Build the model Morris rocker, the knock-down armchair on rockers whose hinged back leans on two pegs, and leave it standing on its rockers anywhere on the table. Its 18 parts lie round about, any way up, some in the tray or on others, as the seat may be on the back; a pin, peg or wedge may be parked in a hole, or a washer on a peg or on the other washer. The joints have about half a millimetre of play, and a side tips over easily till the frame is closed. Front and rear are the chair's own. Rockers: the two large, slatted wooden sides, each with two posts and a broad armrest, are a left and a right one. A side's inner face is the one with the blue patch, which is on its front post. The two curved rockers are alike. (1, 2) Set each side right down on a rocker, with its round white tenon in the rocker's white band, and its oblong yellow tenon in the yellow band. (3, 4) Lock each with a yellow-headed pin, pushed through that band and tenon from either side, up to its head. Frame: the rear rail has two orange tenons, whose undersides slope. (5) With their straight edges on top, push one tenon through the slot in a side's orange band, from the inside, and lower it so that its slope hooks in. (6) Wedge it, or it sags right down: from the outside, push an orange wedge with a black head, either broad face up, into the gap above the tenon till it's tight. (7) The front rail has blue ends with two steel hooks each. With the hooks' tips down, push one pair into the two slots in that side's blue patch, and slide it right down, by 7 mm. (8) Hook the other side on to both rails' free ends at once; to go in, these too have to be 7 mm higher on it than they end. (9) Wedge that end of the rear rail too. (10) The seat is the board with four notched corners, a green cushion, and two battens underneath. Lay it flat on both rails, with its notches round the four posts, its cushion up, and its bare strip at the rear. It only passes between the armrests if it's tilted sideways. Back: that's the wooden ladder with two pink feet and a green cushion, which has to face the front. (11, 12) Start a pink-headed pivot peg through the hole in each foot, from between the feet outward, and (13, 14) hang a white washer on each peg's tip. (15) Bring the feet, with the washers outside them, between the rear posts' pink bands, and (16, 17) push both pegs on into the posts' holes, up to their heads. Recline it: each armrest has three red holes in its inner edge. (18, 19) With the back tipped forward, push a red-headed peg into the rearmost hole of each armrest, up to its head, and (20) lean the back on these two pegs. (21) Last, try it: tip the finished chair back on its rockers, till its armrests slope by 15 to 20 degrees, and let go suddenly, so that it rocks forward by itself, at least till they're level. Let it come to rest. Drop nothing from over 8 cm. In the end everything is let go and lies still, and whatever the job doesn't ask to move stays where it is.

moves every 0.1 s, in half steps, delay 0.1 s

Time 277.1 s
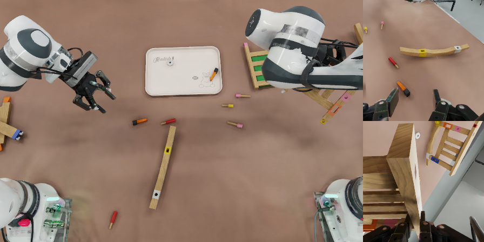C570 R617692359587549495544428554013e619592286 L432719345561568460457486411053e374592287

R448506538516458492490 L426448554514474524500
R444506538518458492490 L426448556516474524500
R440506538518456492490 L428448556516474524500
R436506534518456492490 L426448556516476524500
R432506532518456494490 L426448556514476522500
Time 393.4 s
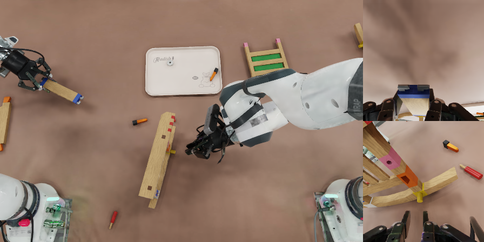C570 R500748312424563486519543588021e592604292 L374746377563570466548499588038e369613325

L564512534
L556514532
L544532528
L532544522
L520544516
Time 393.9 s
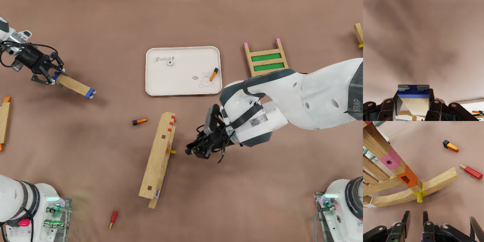C570 R500748312424563486519543588021e592604292 L384746382563570466549498587038e372614326

L512548510
L506544508
L504540506
L504534506
L504532506
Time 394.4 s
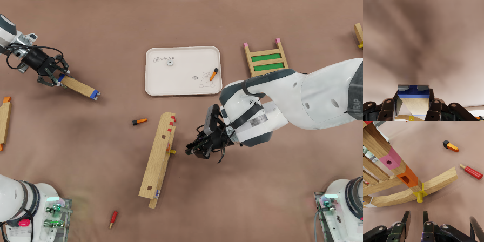C570 R500748312424563486519543588021e592604292 L384752383563570466548500588038e373617329

L504532506
L504528504
L502526504
L502524504
L502522504
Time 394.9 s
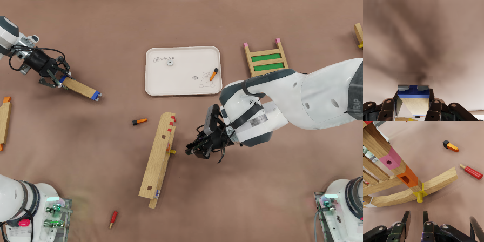C570 R500748312424563486519543588021e592604292 L385755383562570466548501588038e374619331

L502522504
L502520504
L502518504
L502516504
L502516504504504500490
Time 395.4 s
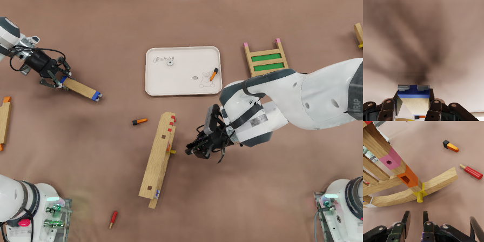C570 R500748312424563486519543588021e592604292 L385756383562570466547501588038e374620331

L502514502
L502510502
L502506500
hold
hold
